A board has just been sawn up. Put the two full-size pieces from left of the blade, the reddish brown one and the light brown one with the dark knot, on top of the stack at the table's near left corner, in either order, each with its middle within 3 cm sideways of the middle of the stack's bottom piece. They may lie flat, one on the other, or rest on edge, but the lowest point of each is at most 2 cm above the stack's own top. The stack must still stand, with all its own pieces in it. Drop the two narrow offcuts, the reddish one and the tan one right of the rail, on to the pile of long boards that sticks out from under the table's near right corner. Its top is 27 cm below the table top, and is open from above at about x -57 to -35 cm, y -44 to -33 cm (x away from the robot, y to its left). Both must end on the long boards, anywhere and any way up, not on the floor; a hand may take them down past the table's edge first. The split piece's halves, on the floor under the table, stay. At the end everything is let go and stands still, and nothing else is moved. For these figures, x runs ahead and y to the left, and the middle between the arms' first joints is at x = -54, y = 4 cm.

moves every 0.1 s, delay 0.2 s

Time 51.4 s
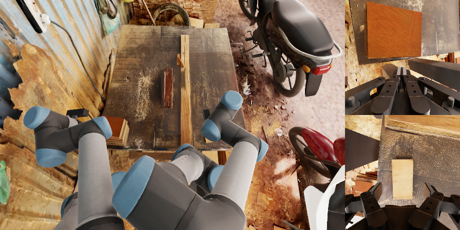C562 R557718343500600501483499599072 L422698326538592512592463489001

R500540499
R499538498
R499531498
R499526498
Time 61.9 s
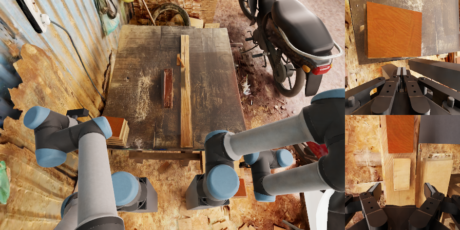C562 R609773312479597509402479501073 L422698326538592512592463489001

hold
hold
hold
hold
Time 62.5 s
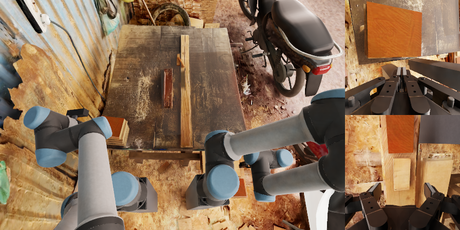C562 R609773312479597509402479501073 L422698326538592512592463489001

done
